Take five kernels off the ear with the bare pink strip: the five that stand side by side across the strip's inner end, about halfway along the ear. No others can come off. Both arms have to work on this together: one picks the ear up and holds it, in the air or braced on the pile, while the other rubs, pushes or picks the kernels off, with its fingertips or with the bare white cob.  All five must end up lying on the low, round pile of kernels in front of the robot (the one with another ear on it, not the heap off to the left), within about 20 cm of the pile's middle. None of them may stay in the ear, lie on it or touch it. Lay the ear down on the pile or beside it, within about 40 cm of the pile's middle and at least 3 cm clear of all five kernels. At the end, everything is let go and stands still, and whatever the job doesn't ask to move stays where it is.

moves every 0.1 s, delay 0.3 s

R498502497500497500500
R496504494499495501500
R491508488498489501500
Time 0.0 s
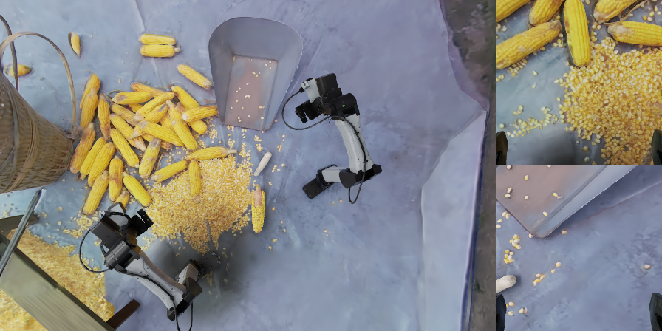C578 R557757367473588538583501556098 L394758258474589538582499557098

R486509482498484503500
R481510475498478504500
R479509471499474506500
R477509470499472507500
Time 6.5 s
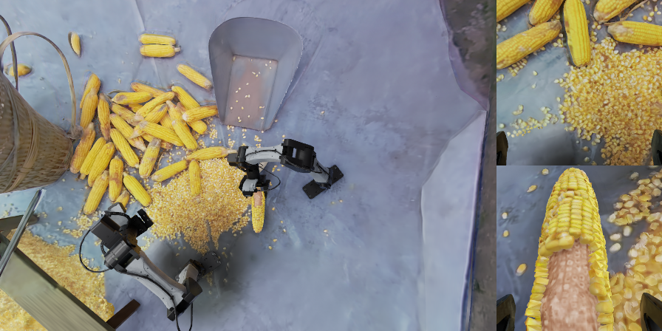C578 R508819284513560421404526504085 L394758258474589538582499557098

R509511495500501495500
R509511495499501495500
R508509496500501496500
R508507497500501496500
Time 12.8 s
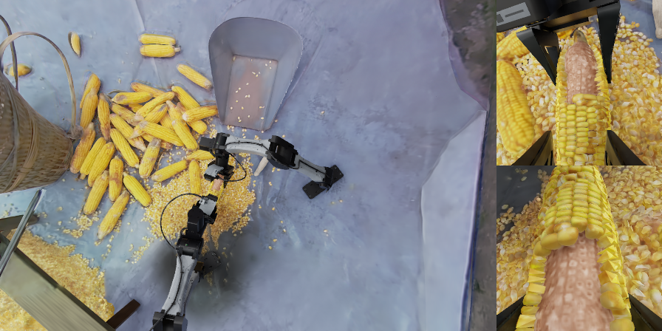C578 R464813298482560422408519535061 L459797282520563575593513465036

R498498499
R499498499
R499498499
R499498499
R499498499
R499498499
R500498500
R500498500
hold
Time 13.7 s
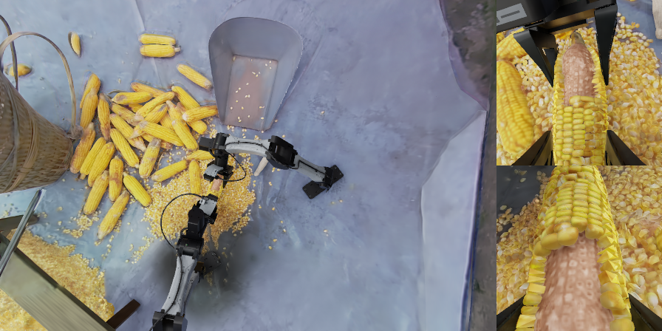C578 R464813298482559422408518535061 L460797282520563575593513465036

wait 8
R500501500 L501504505
R500503500 L501508509499500500500
R500503500 L501515512
R500503500 L500518512497500500500
R500503500 L499518510
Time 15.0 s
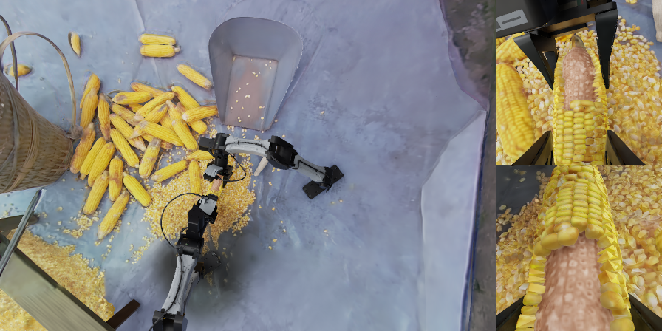C578 R464813298482559422408517535061 L460797283520562576593513465036

R500503500 L499518508
R500503500 L500513506
R500503500 L500510506
R501503500 L500507506
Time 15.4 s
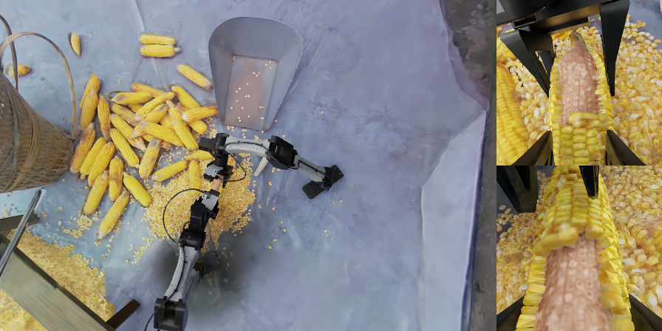C578 R463813298482559422408517535061 L461802288520563575593513465036

R501503500 L500507506
R502503500 L500506507
R502503500 L499506508
R502502500 L500506508
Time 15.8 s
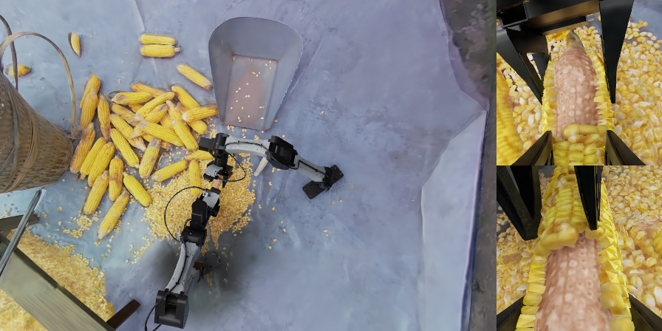C578 R463813298481559422408516535061 L461805290521563575592512464036

R502502500 L500506508497499500500
R502502500 L500505508
R502502500 L501503508
R502502500 L501497506
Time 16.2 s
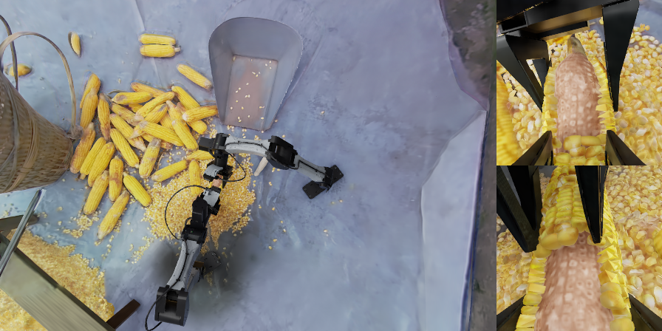C578 R463813298481559422408516535061 L462805291521562576593513464036

R502502500 L501492504
R502502500 L500486500498499501484
R502502500 L499480496499499501484
R502502500 L496482488501500500492
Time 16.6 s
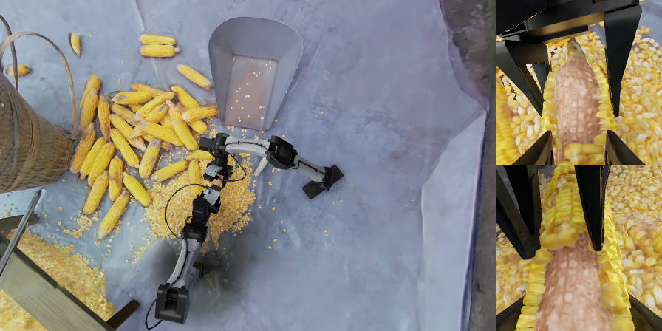C578 R463813298481559421408516535061 L462805293521563575593512464036

R501502500 L493484483
R502502500 L493490487503500499500
R502502500 L494503490
R502502500 L496511497
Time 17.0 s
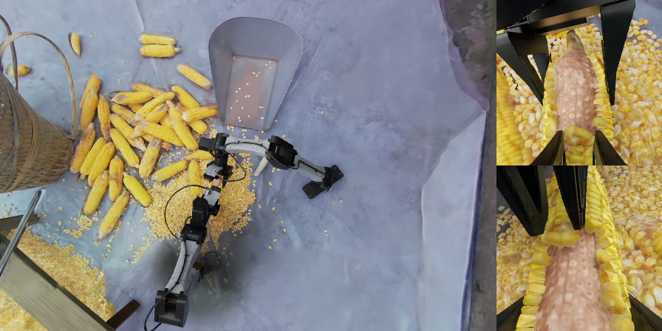C578 R463813298481559421408516535061 L462802289520565573593512464021

R502502500 L498511503
R502502500 L499507507
R502502500 L499508506
R502502500 L500506506
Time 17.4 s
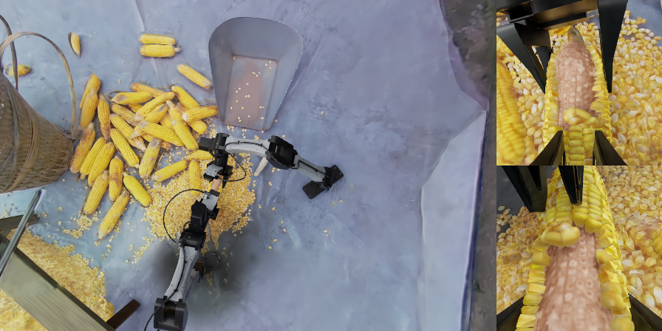C578 R463813298481559421408516535061 L461803287520564574593512465021

R502502500 L499507506
R502502500 L499506507
R502502500 L499507507
R502502500 L500506508
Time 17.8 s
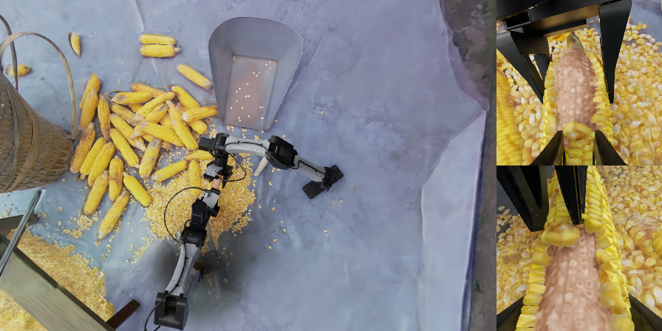C578 R463813298481559421408516535061 L462804289521562575593512465021

R502502500 L500506508
R502502500 L500506508
R501502500 L498506508
R501502500 L498505506
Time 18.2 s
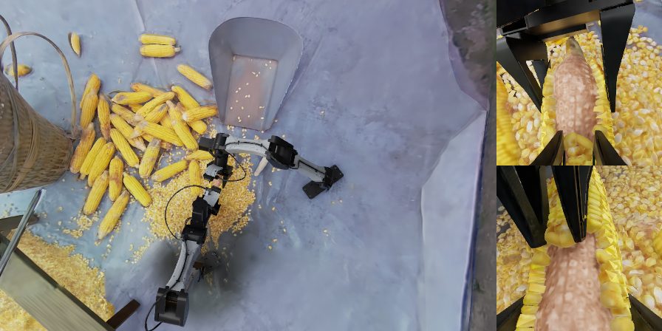C578 R463813298481559421408516535061 L462804291521562575593512464021

R501502500 L498503505
R501502500 L498495504
R501502500 L499487504
R501502500 L497483498499499502486
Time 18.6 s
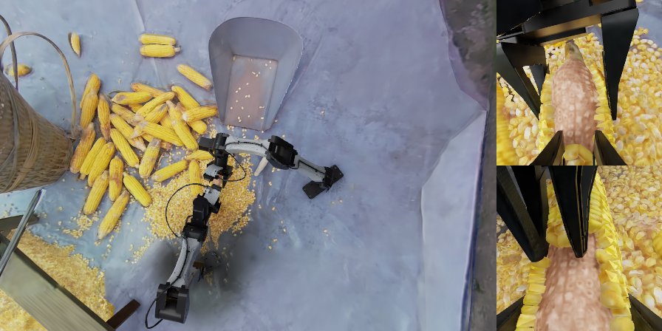C578 R463813298481558421408516535061 L463805293522562575593511464021

R501502500 L496479493501499501486
R501502500 L493481488503499500490
R502502501 L490484486504499500491
R502502501 L492495492503499500491
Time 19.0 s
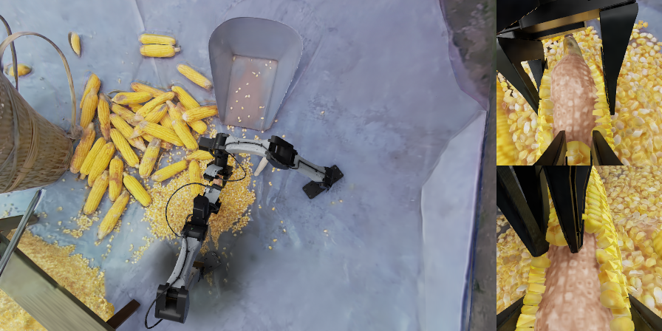C578 R463813298481558421408516535061 L463805291521566572592511463018

R501502501 L494508498
R501502501 L496511504
R501502501 L497510507
R500502501 L498508507
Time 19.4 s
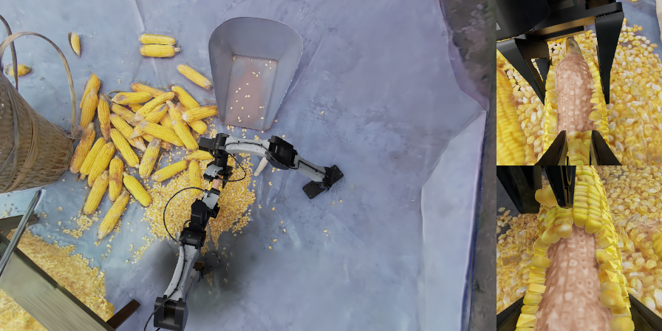C578 R463813298481558421407516534061 L462801288521563574593511464017

R501502501 L498506507
R501502501 L498507506
R501502501 L499503508
L499503509
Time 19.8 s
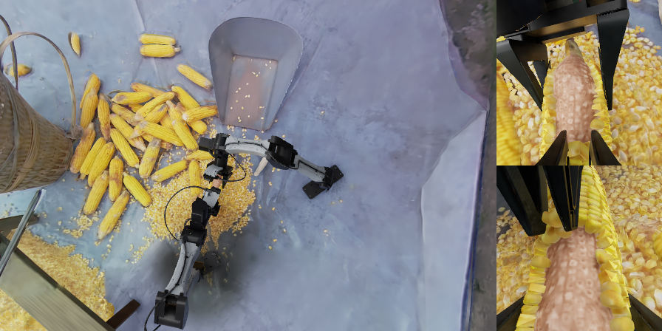C578 R463813298481558421407516534061 L462803290521563575593511464016

L499503510
L498503510
L497503509
L497499507
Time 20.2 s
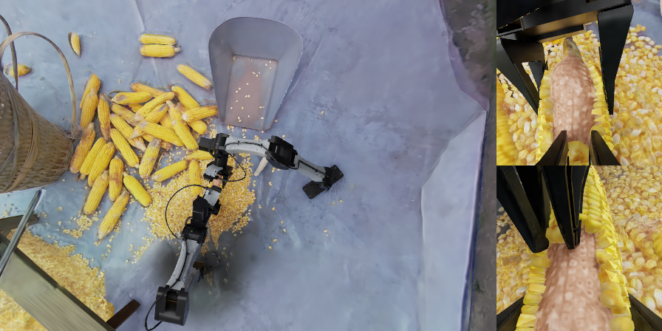C578 R463813297481558421408516534061 L463805292522563575592511463016

L498496505
L497487501499499502515
L497479497499499502515
L496475491501499501510
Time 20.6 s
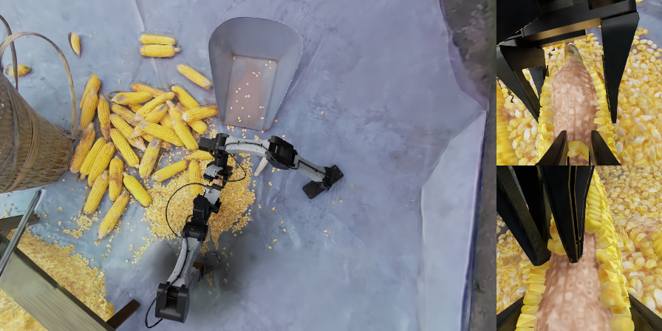C578 R463813298481558421408516534061 L463805293522563575593511464016

L496472490504500500500
L496473490506500499500
L496479491505500499500
L496486493
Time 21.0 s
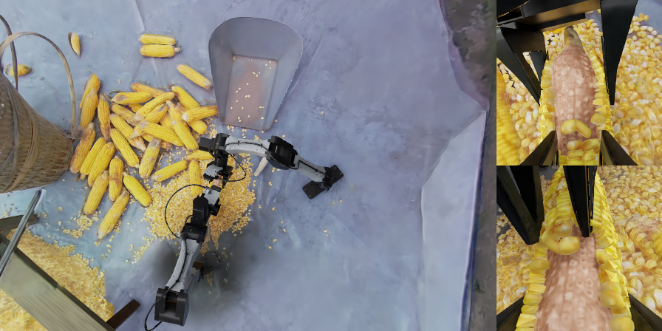C578 R463813297481558421408516534061 L462804289520567571593511464030

L496493492
L496496491
L496496490
L496495491
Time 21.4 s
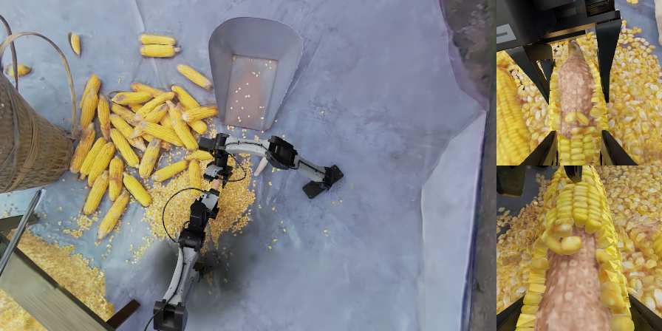C578 R463813297481558421408516534061 L461798287520564574593512465030

L496496491
L496497492
L496498495
L497498497
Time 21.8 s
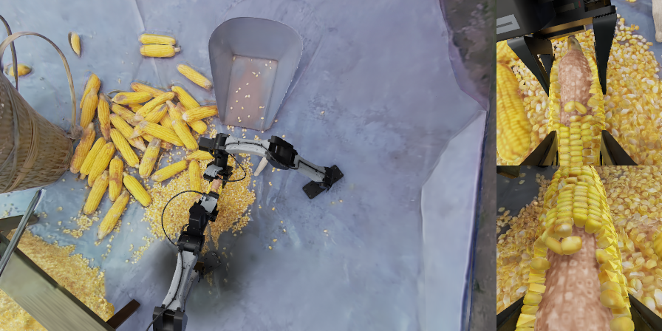C578 R463813297481558421408516534061 L461797284520564574593512465030

L497499498
L497499498
L497499498
L497499498
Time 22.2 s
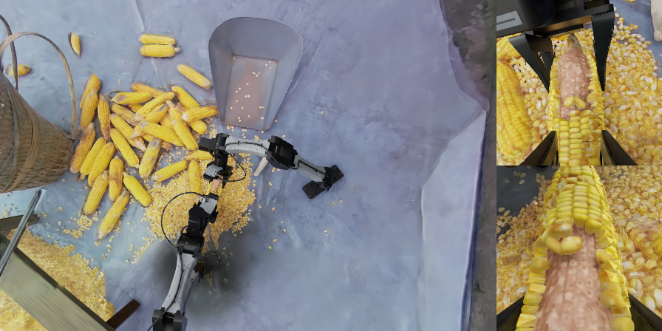C578 R463813297481558421408516534061 L460797283520564575593512465030

L499499499
L500499499
hold
hold
hold
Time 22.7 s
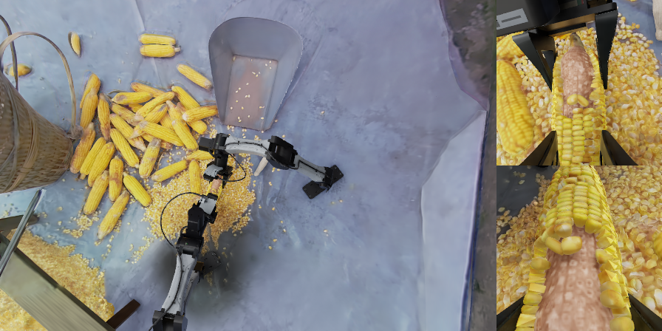C578 R463813297481558421408516534061 L460796283520564575593512465030

hold
hold
L499495497
L498491494
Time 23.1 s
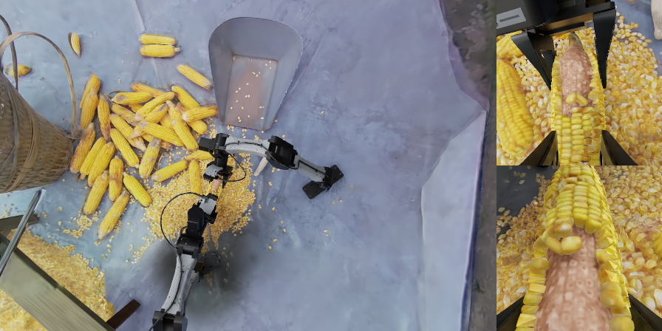C578 R463813297481558421408516534061 L460796282520564574593512464030

R501498501 L495479490
R501494501501502500490 L493469488502499500500
R500485500501504502490 L489457488503497499540
R502477499501505501490 L484451489503495498540
R500467497502509502490 L477455489501491498540
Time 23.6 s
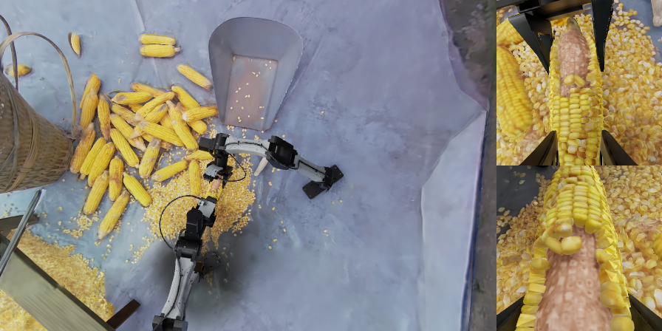C578 R463813297481558421408516534061 L458797277519568571593511464030

R496459495503511504490 L473460490499489498530
R497460495501510503490 L481470496500492498518
R491455490500512505490 L479473497499491498500
R485451485499515509490 L473475494496488497500
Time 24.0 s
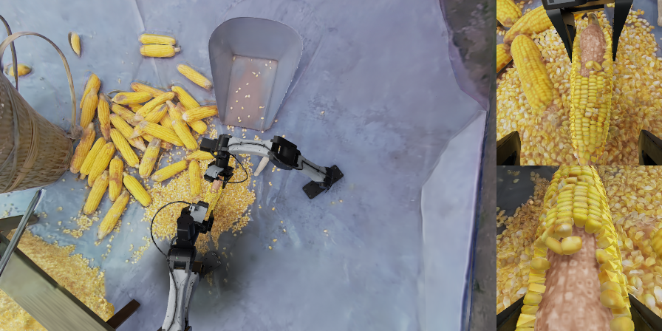C578 R464813297477561425409514540061 L451786271514571569596509472087

R487450486498513509490 L478477497498490498500
R487448480497515508490 L476477498498490498500
R482448478498517511490 L472478494495489498500
R485450481497514510490 L477479498498491499500
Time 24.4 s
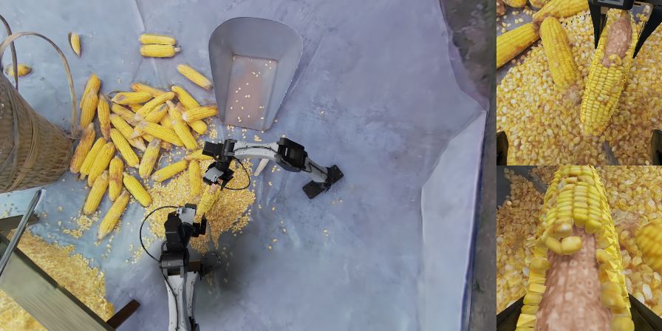C578 R462812296467568434415509552061 L442780267506574567599505485097

R487453480498515509490 L476478498498491499500
R483455481500517512490 L472479494495489498500
R485455485500514512490 L476479497497491499500
R488456486502513512490 L474478498498491500500
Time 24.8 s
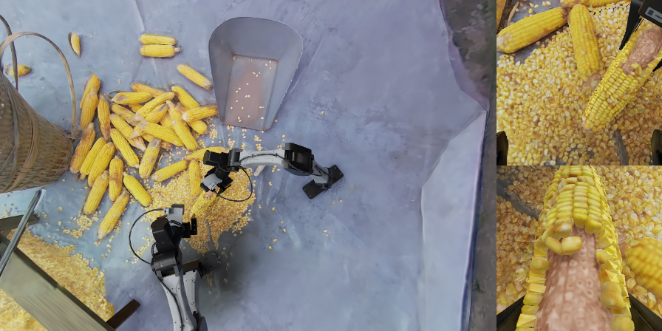C578 R458810290455570444423502564061 L433777264499579561600502499097

R486456490505514515490 L470480494495489499500
R486454493504511515490 L475480497497491500500
R488454495507510516490 L473480497497491500500
R487454498511510518490 L469480493494488499500
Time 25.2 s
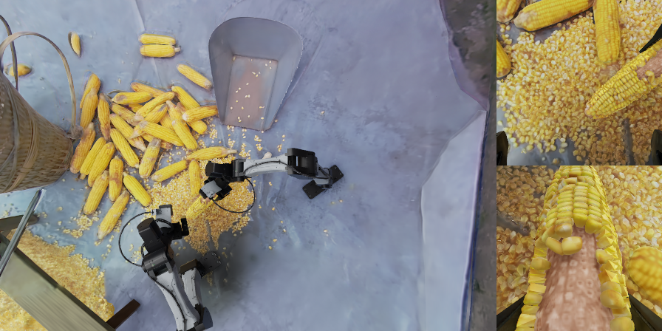C578 R455811285445572457434494575061 L424773260494585553599499513098

R488453499509508517490 L474483497496491500500
R489453500511507517490 L475484498497492501500
R488453502512508519490 L475485494496491501500
R488451502510506518490 L478486496497492502500
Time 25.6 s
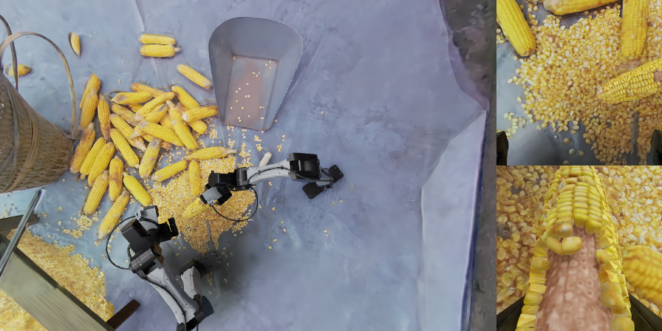C578 R455813284438573473442480579061 L415768257490589545596497526098

R489451502512506518490 L481489498497494503500
R489452503515507520490 L483490498497495502500
R490453503518509521490 L486492499498496503500
R491453503520510520490 L490494500499498503500
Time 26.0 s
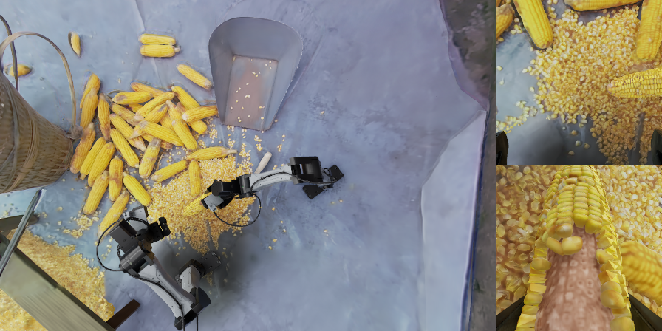C578 R455814284433573488448465578061 L409765255488591541594497535098

R491453505521511520490 L493495501499499503500
R490453508521511520490 L494494501499499503500
R491455509521512520490 L494495501
R492460509522512519490 L494495501
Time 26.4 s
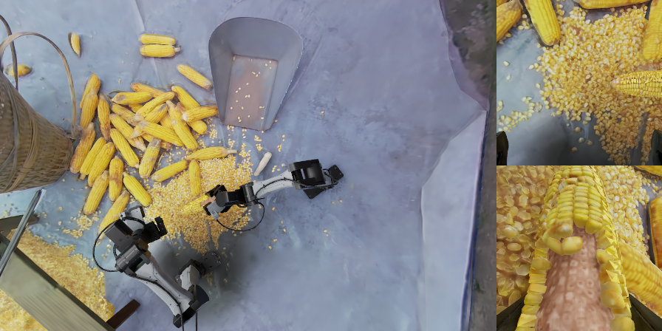C578 R455814282425566506457445571061 L407764254487591538593497537098

R494466507522513517490 L495497501
R495474507523513515490 L497498501
R497479507523513513490 L499499501
R498479508524513511490
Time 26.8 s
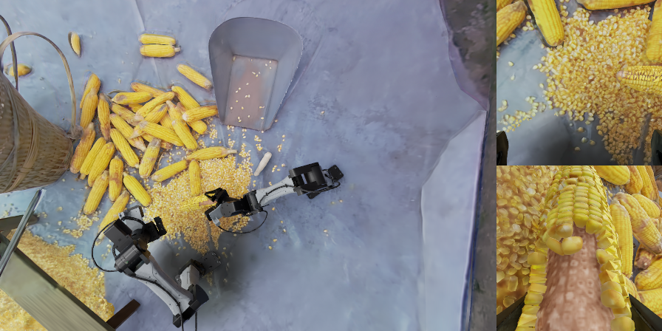C578 R454808282417550526473424559061 L406763254485591538592499538098

R498476508525512510490
R499473507525511509490
R500473506526510506490
R500474505527509503490
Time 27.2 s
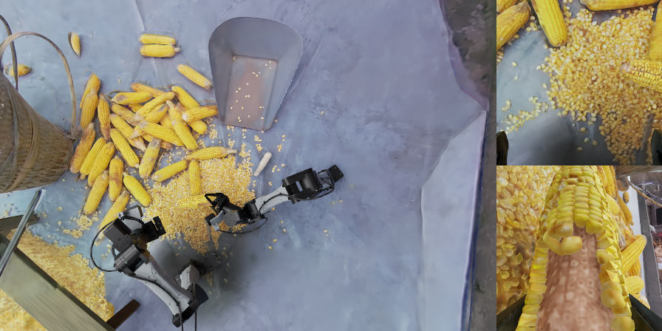C578 R454807282416532544486409540061 L405763254484591537592500538098

R500476504527508501490
R499478502528507500490
R499479501526506499490
R498482499525506498490
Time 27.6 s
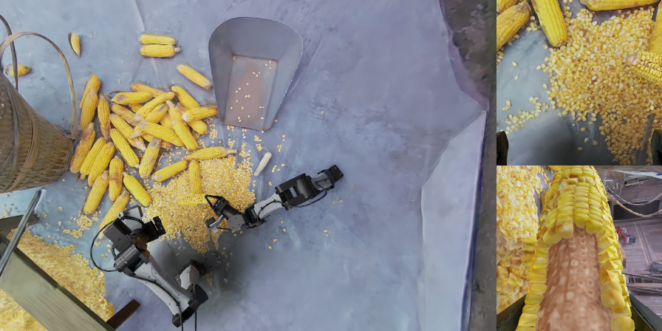C578 R454803283418512556496401516061 L405763254484591537592500538098

R496481497520504498490
R493479495515502499490
R490475494508500502490
R489471493503499506490
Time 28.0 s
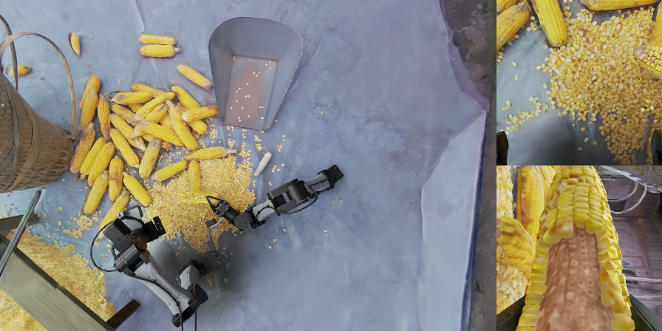C578 R456803284422497562495401490061 L405763254484591537592500538098

R489471493499498508490
R489472493497498509490
R489473493496497509490
R490476493497497509490
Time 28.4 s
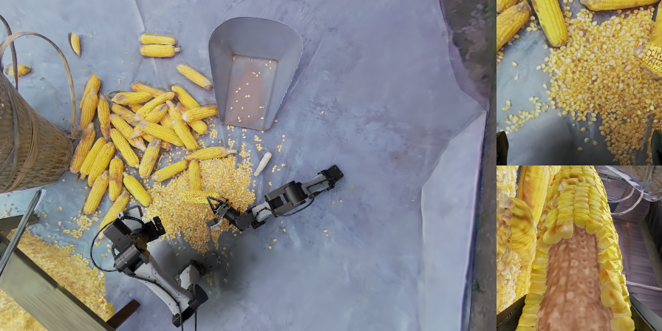C578 R456804284423495564488403477061 L405763254484591537592500538098

R494483495498497506490
R495489496499497504490
R497494497
R498495498
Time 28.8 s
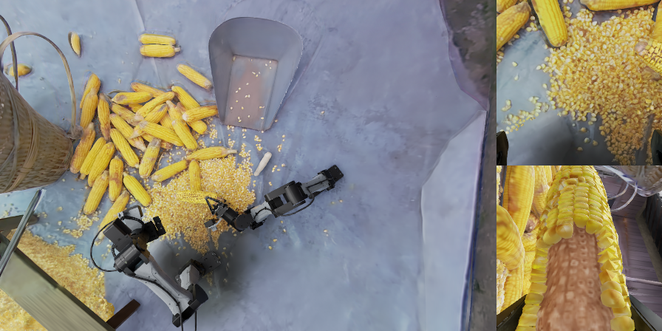C578 R455799284424492564493402479061 L405763254484591537592500538098

R499495499
R499495500
R500496500
R500496501
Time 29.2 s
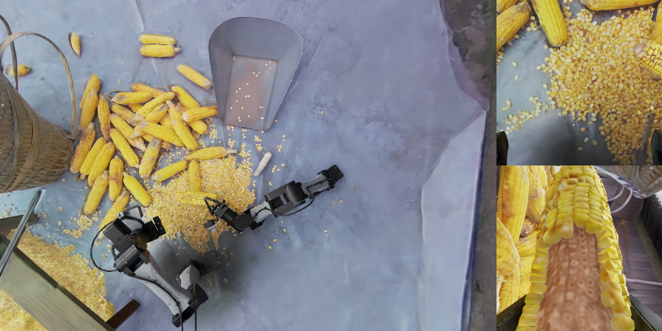C578 R454798283423491563495402479061 L405763254484591537592500538098

R500496501
R500497501
R500497501
R500497501
R500497501
R500497501
R500498501
R500498501
R500498500
R501498500
R500498501
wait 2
R502499500497499499490
R502499500495498498490
R507500501489496497490
R512504501484494496490
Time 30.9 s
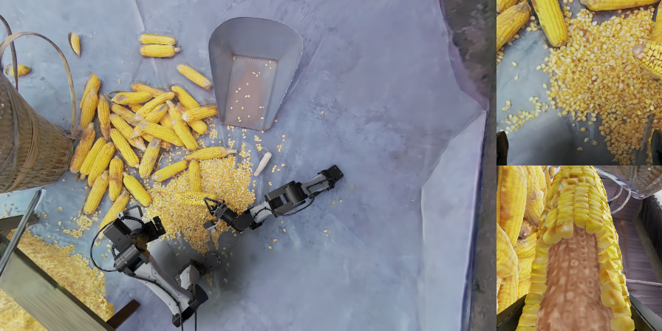C578 R454798282422491562495402480061 L405763254484591537592500539098

R520509501478492496490
R524511499474491497490
R528511497472491498490
R529511494471492498490
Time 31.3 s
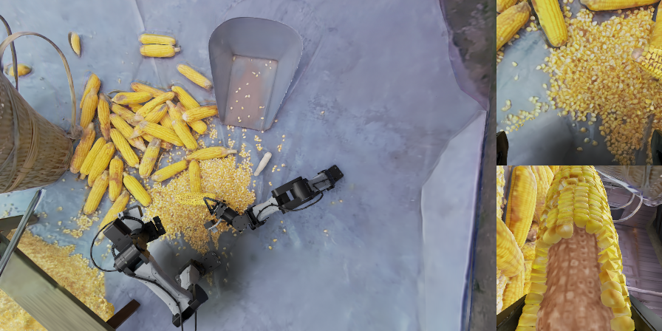C578 R455796282420502559487402486061 L405763254484591537592500539098

R530513493472492496490
R531515492473492495490
R531516492474492494490
R531518492474492492490
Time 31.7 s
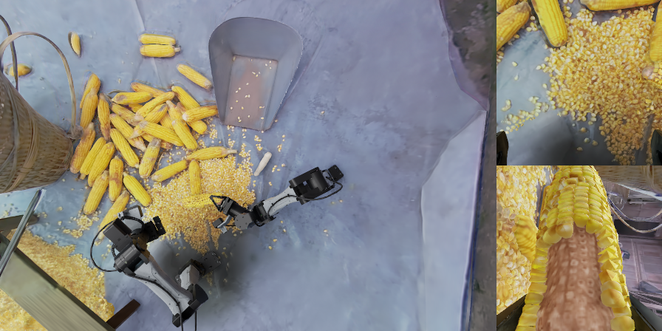C578 R462796282415521548481402509061 L405763254484591537592500539098

R532520492475492491490
R532521493476492491490
R532523494476492490490
R532525494477492488490
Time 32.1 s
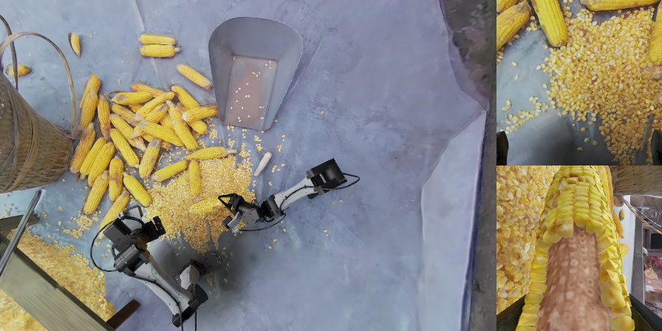C578 R471796279413537531472409532061 L405763254484591537592500539098

R532528495478493487490
R532528495478492488490
R533530494478492487490
R534531493478491486490
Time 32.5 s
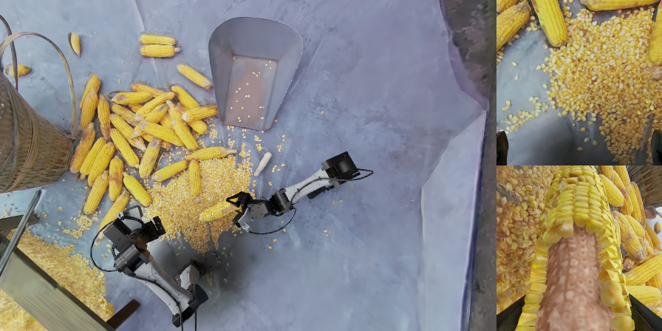C578 R480797275413549510462422550061 L405763254484591537592500539098

R535531491478491486490
R536532491478490485490
R537532490478489485490
R537532489479489484490
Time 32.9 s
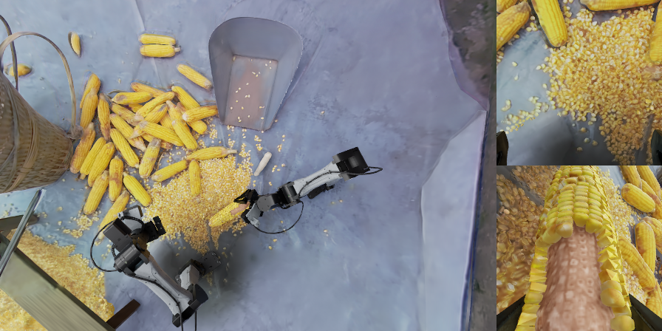C578 R489800274417555490452439563061 L405763254484591537592500539098

R538532487479489483490
R539530485479489483490
R541531486479490480490
R542532486480491478490
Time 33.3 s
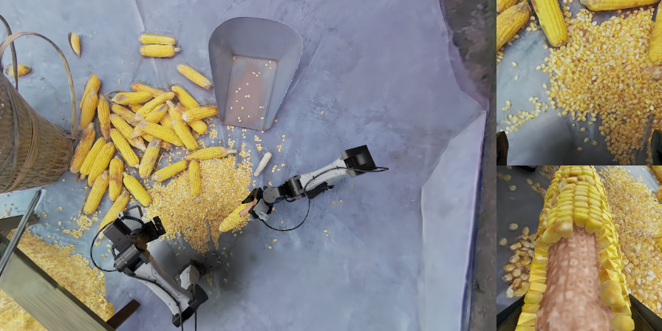C578 R498803271424558469440459569061 L405763254484591537592500539098

R540532487481491477490
R539533487481491476490
R534535489483492476490
R531536491484492477490
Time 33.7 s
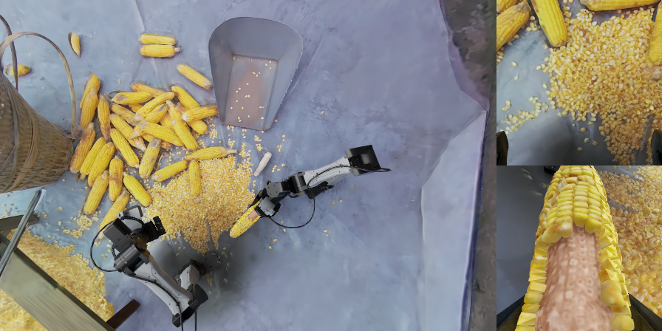C578 R507807267436558451431482570061 L405763254484591537592500539098

R526541493489494480490
R523543495493495483490
R520538496495496486490
R518535499497497488490
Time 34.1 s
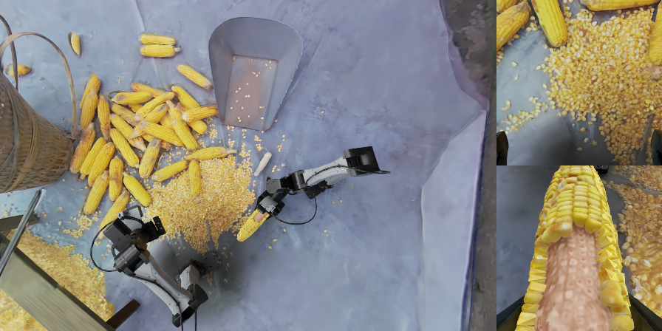C578 R512811265447557437426504567061 L405763254484591537592500539098

R517533500498497489490
R517533501499498490490
R517532501500498490490
R518532501500498490490
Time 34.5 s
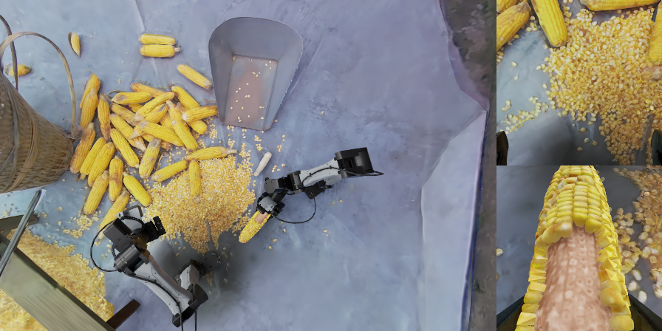C578 R513816264451556433424511565061 L405763254484591537592500539098

R518532501500498490490
R518532501500498490490
R519531501500498489490
R518528501500498490490
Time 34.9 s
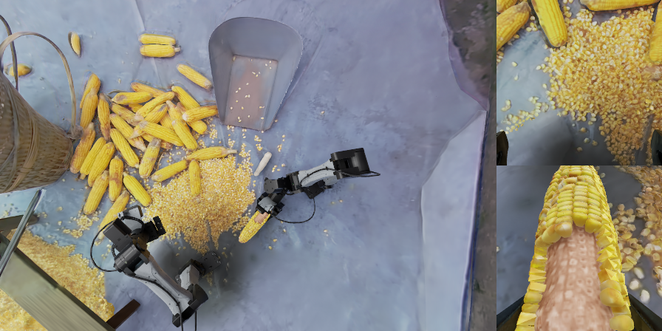C578 R513818264451556433424511564061 L405763254484591537592500539098

R518526501500498490490
R518525501500498490490
R518525501500498490490
R518524501500498490490
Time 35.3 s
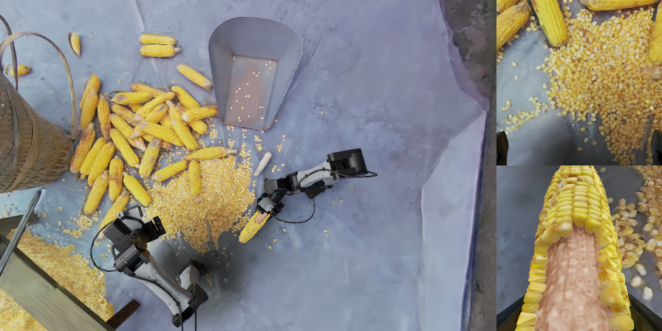C578 R513820264451556433424511564061 L405763254484591537592500539098

R515520501500498492490
R509510500500499496490
R505504500
R504504500
